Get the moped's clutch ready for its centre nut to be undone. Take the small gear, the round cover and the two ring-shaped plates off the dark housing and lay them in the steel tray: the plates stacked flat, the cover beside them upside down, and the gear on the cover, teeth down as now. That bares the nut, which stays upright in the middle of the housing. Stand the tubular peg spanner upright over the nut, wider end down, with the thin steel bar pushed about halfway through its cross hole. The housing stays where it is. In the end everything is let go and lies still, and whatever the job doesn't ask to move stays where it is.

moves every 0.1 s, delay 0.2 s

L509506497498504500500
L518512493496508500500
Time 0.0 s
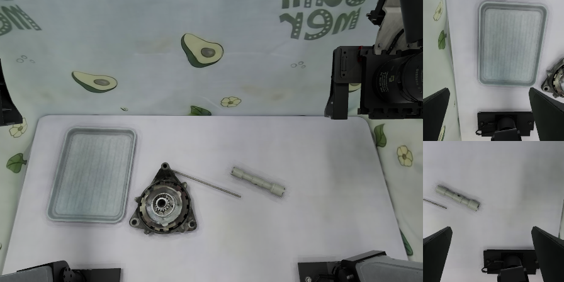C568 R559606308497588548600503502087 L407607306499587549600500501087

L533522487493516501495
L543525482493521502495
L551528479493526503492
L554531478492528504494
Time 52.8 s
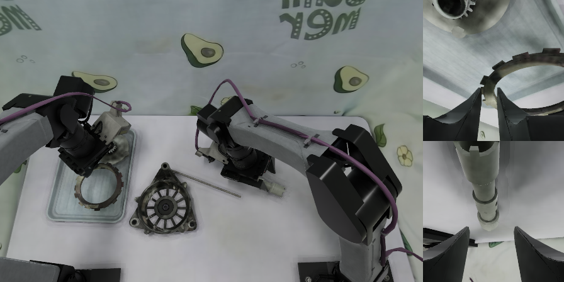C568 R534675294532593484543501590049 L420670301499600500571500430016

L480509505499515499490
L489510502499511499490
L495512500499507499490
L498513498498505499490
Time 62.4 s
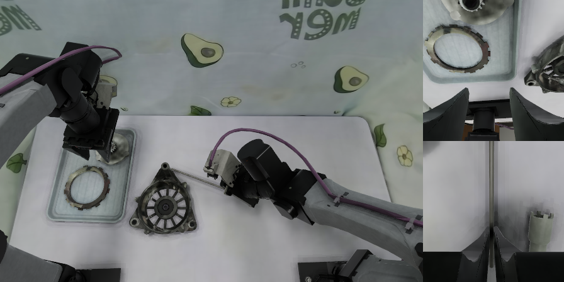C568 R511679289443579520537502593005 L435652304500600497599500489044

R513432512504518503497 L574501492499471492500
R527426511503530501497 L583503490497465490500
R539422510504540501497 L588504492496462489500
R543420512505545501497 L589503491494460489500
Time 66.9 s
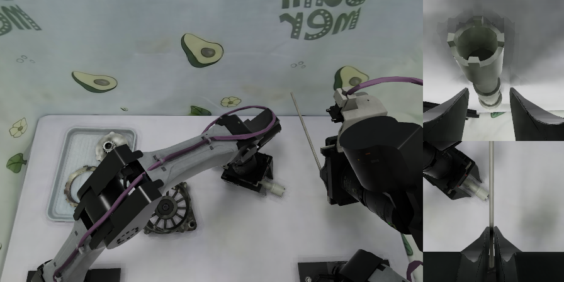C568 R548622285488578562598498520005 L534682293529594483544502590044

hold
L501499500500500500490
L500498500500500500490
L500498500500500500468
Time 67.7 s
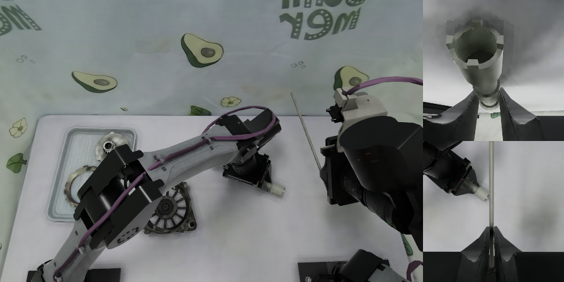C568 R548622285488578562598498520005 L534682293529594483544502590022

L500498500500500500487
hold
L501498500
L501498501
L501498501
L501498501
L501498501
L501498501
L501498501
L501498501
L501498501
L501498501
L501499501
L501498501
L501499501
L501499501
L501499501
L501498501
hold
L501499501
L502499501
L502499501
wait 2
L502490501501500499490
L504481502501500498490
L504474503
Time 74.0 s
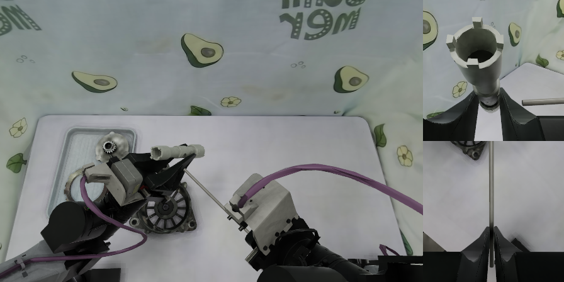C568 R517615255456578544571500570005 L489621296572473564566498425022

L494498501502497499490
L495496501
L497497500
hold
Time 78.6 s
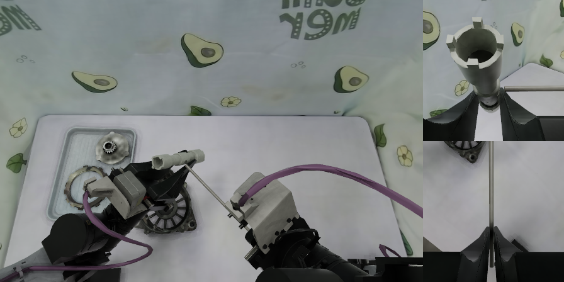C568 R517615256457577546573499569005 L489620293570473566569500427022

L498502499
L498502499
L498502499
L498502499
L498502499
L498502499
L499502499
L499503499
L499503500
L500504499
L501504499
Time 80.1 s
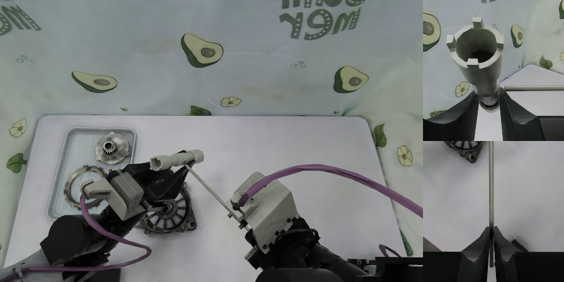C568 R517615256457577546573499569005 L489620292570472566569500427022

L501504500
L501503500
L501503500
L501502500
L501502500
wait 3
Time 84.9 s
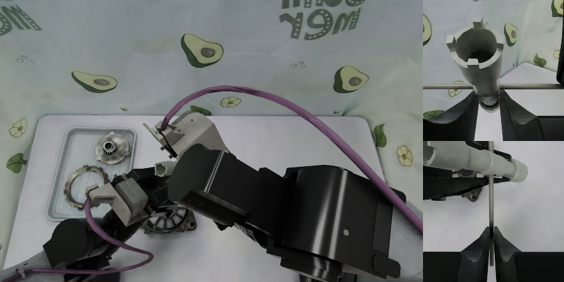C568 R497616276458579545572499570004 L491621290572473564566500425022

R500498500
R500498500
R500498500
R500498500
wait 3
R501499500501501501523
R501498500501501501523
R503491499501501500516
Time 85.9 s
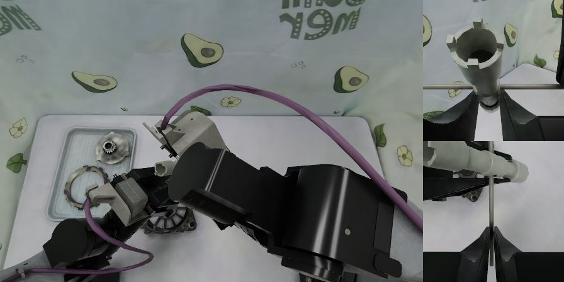C568 R497616276457578545572500570010 L491621290572473564566500425022

R504484498
R507477495
R509478492
R515487496499503496500 L500502501498499502490
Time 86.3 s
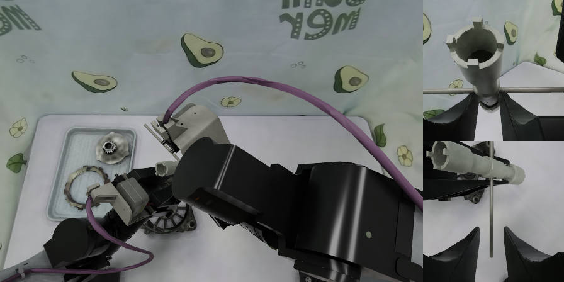C568 R498610276455576546572501569026 L491621290572473564566500425022

R519495501498506495500 L500506502496497504490
R535515509496512493500 L500510503492494507490
R548529515495517492500 L499509504491491508490
R564540517493521491505 L497508506489488509490
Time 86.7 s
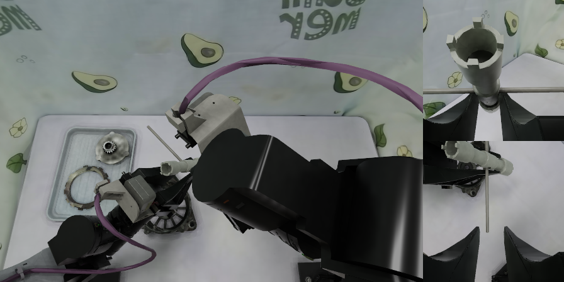C568 R504603275458577547574499567026 L492627290574484566567501426022

R569543516493522492505 L495509508488486509490
R570545515492521493506 L492511508487483508490
R568546514491520494500 L490511507486481507490
R566547512489518495500 L487515505484479506490
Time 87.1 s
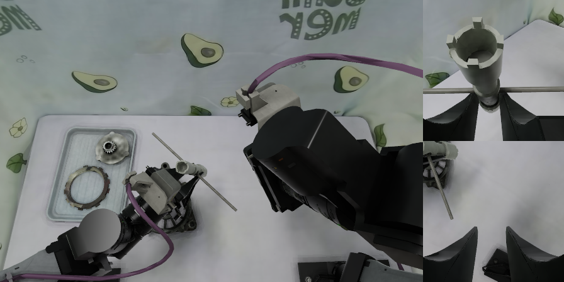C568 R527613283475582552588497547032 L492635291568508573573504432022

R564548510489516496500 L484520504483476506490
R563549509488514497505 L476525498484472504490
R562549508488513498500 L470527493486468501490
R554546506488510500500 L459527486493465496490
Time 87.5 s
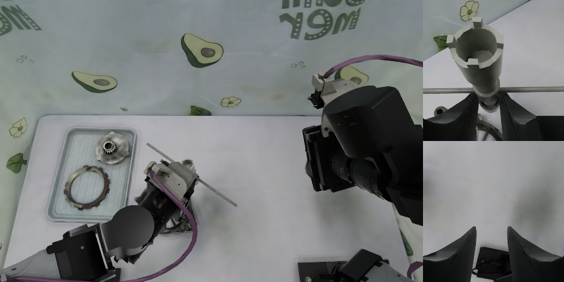C568 R548624289490585552597497523035 L489643290553530579582505443022

R547543503488507501500 L451527483500462492490
R534536500490504502500 L452528486507466491490
R524531498491501503500 L452535490510470492490
R510525496491498503500 L461533498510477494490
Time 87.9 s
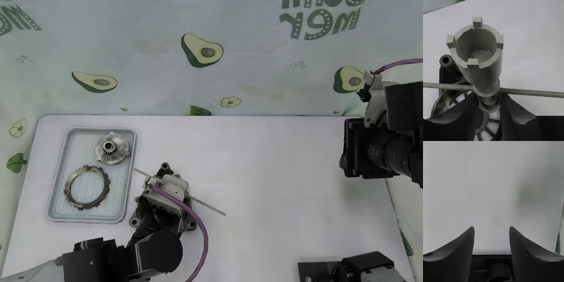C568 R571635294502588547600497501038 L480654282529540587595501468022

R501521494492497502500 L469528502508483496490
R495518494493496502500 L475516505507488498490
R496517493493498502500 L478510504506491501490
R496517493493498502500 L479507503506493504490
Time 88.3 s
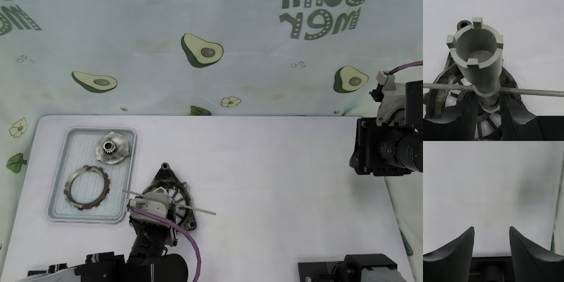C568 R574637295501589546600498501038 L475662280519535592598493483022

R496517493493498502500 L479507503506494505490
R497513494495499502500 L480507503505494505490
R498508496497499501500 L479507502505495506490
R499503498 L482506502504495505490
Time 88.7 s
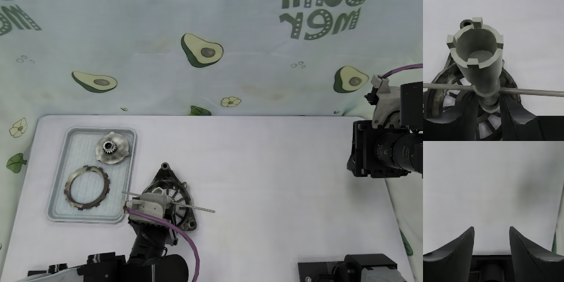C568 R574640294500591542600499503038 L474662280517534593599492485022

L488502502504497504490
L494500502503498502490
L497499501
hold
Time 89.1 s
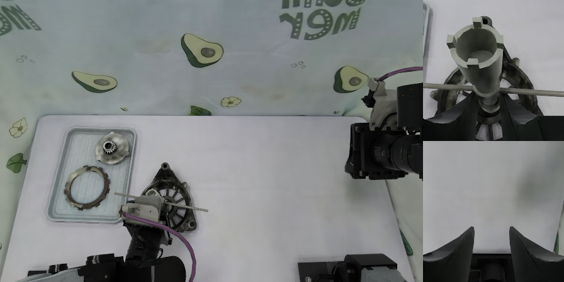C568 R573641293499591541600500503038 L470664281512531594599497488022

hold
hold
hold
L501503500
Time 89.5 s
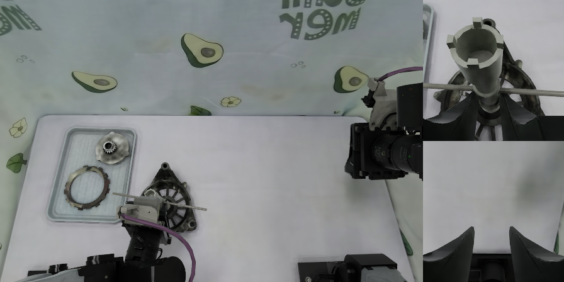C568 R573641293499591541600500503038 L470663281512530595599497489022

L501504500
L500506500499500503490
L500507500499500504490
L501505500
L502501500
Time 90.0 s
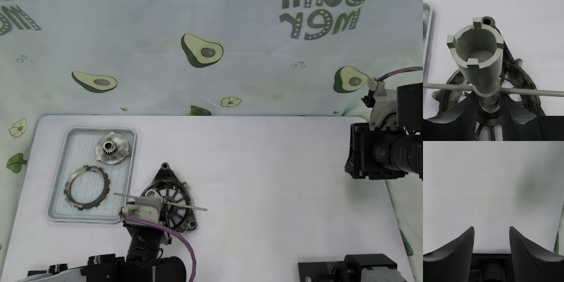C568 R573641293499591541600500503038 L470665281511531595599498489022

L502499500
L502498500
L502498500
L502498500
L503498500
L503498500
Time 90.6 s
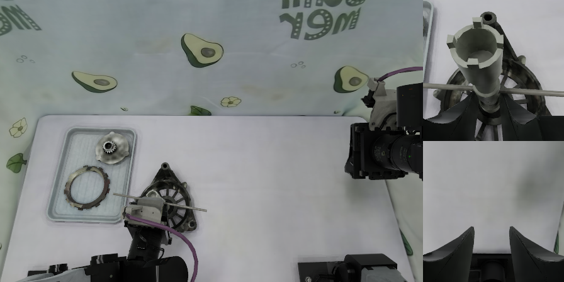C568 R573641293499591541600500503038 L469666281511531594599500489022

L503498500
L503498500
L503498500
L503498500
L503498500
L503498501
L503498501
L502499500
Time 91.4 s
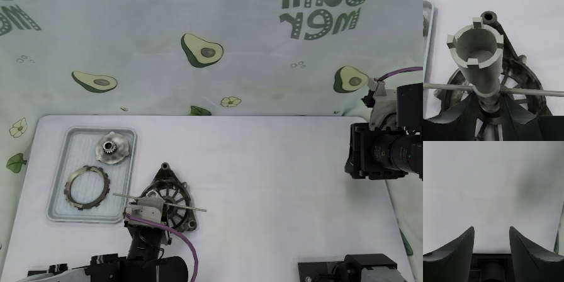C568 R573641293499591541600500503038 L469666281510531594599500489022

hold
hold
hold
hold
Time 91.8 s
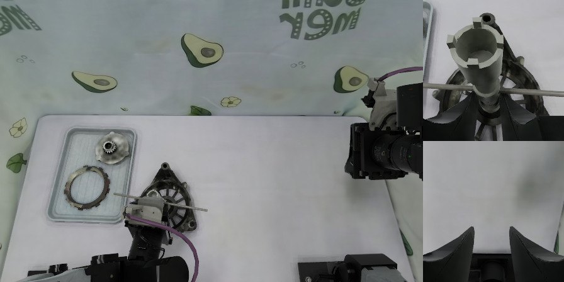C568 R573641293499591541600500503038 L470665281511531594599500489022

L501502500
L501503500
L501505500500500501490
L501506500
L500506500500500502490
L500505500
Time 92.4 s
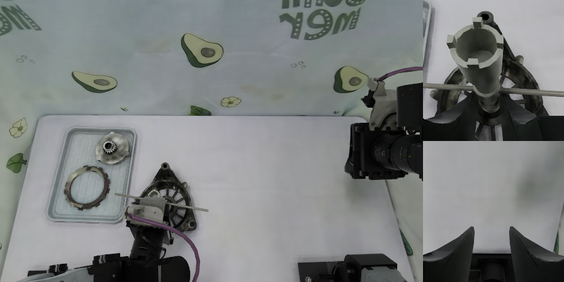C568 R573641293499591541600500503038 L470667281510531594599501489022

L500505500500500502490
L500506500
L500504500
hold
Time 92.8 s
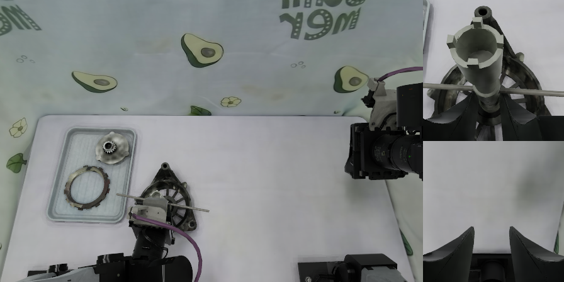C568 R573641293499591541600500503038 L471668281510532594599502489022

hold
hold
L499501500500500501514
L499501500500500501513
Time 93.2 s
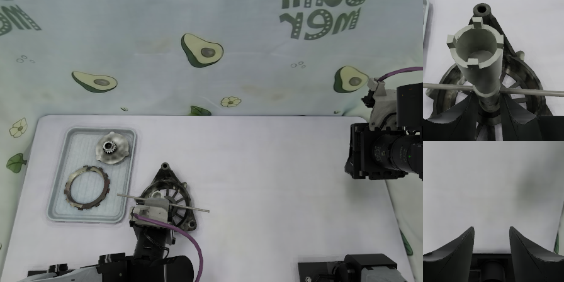C568 R573641293499591541600500503038 L471669281510532594599503489022

L499501500500500501511
L497504499
L497504499
L498504499
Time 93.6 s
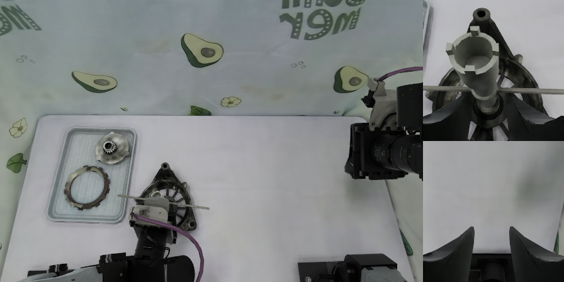C568 R573641293499591541600500503038 L471668282509531595599502490034

L497503495499501502506
L497502492499501502506
L499499491499500499509
L502495491500499496506
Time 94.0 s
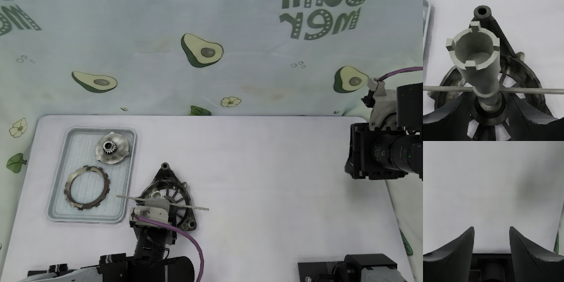C568 R573641293499591541600500503038 L470669280509532594599507488039

L504493491500499494506
L504492491500498493500
L503492491500498493505
L504492491501498492500
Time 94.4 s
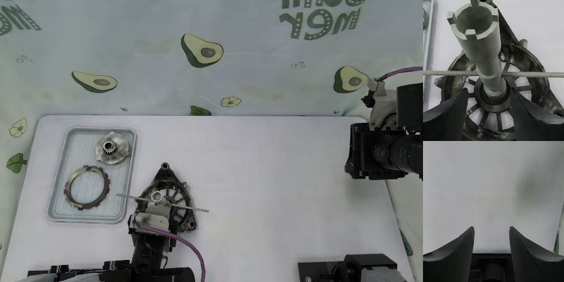C568 R573641293499591541600500503038 L469669277509533594599510487047

L504486491501498493500
L504480492501498493500
L506466494501498492500
L506455496501498491500
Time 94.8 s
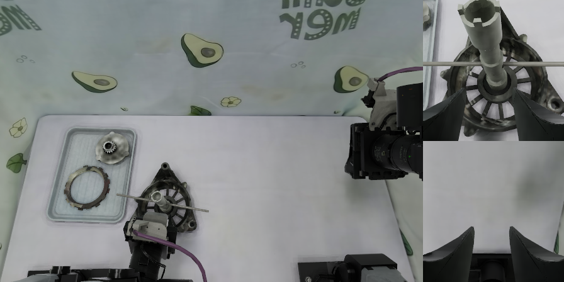C568 R573641293499591541600500503038 L468665273508533594599511487050

L507455497501498490500
L507462498500499490500
L504479499500499493500
L502489500500499495500
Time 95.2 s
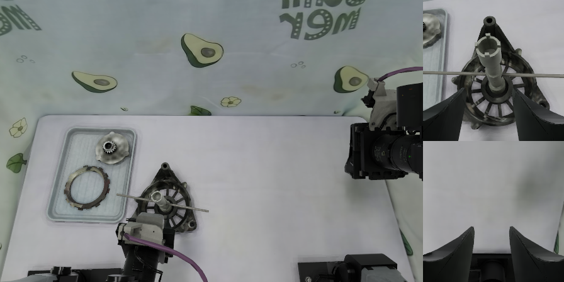C568 R573641293499591541600500503038 L470652272509532594599507489050

L501495500
L500496500
L500496500
L500496500
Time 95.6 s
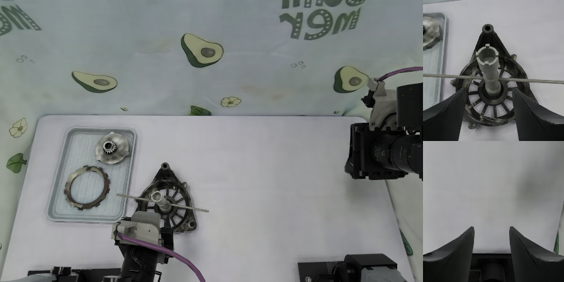C568 R573641293499591541600500503038 L470650272509532594599504489050

L501497500
L501497500
hold
hold
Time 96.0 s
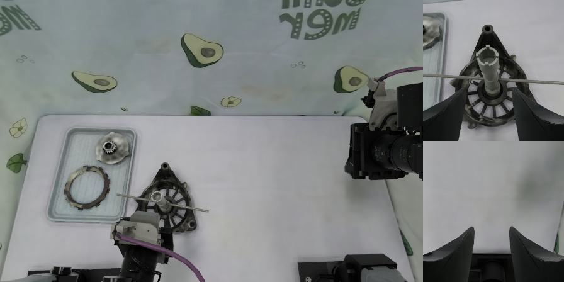C568 R573641293499591541600500503038 L470650272509532594599503489050

hold
hold
hold
hold
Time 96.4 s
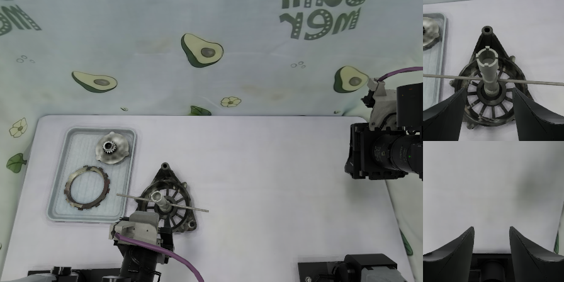C568 R573641293499591541600500503038 L470650272509532594599503489050

hold
hold
hold
hold
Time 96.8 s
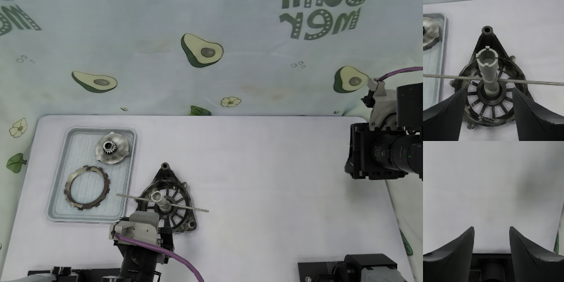C568 R573641293499591541600500503038 L470650272509532594599503489050

hold
hold
hold
hold
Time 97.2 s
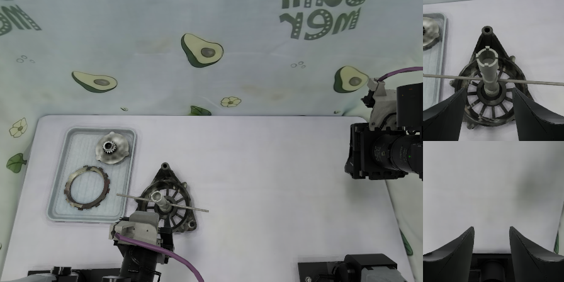C568 R573641293499591541600500503038 L470650272509532594599503489050

hold
hold
hold
hold
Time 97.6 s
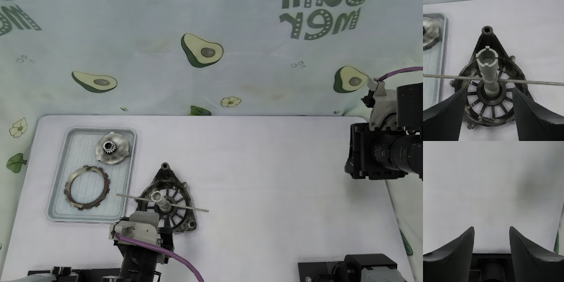C568 R573641293499591541600500503038 L470650272509532594599503489050

done
